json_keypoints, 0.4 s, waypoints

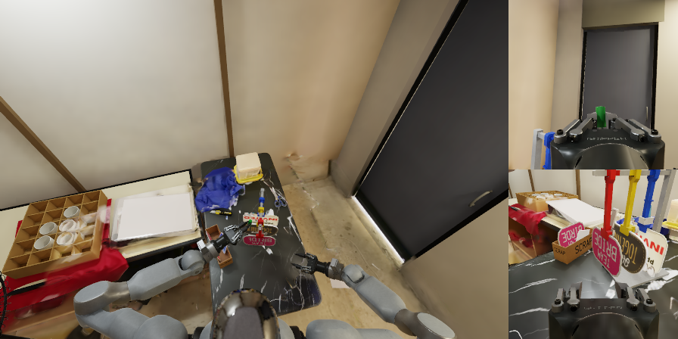R 392 -237 190, 43 80 -42, 88 -47 0, 53. L 468 1 440, 56 -82 15, -83 -55 6, 15. Camera -47 -12 1398, 66 -1 -75, -1 -100 1
{"right": {"points": [341.0, -333.0, 240.3, 360.2, -219.9, 189.7, 424.5, -254.3, 189.7]}, "left": {"points": [401.6, 99.0, 422.1, 454.1, -8.6, 441.3, 482.9, 10.7, 439.1]}}

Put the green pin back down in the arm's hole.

{"right": {"points": [340.8, -333.0, 240.3, 360.3, -219.8, 189.7, 424.6, -254.4, 189.9]}, "left": {"points": [438.7, 52.2, 366.0, 487.7, -47.1, 413.4, 504.8, -36.8, 413.2]}}
